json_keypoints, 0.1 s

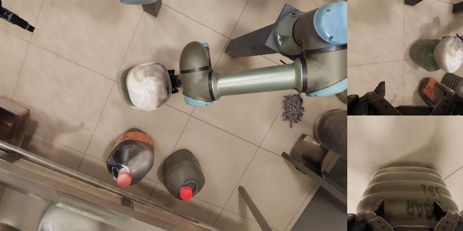R -399 34 151, -32 46 -83, -81 -59 -1, 88. L -402 621 637, -18 -41 -89, 1 -91 42, 87. Camera -314 85 1531, -18 -14 -97, 43 -90 5
{"right": {"points": [-359.7, -21.2, 250.3, -355.3, 65.4, 151.5, -442.1, 2.0, 150.5]}, "left": {"points": [-380.4, 670.2, 744.4, -401.4, 572.4, 659.3, -402.1, 669.8, 614.8]}}

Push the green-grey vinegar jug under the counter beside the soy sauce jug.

{"right": {"points": [-358.8, -24.6, 249.9, -353.8, 62.3, 151.3, -440.9, -0.9, 150.0]}, "left": {"points": [-380.4, 670.2, 744.5, -401.4, 572.3, 659.4, -402.1, 669.7, 614.9]}}
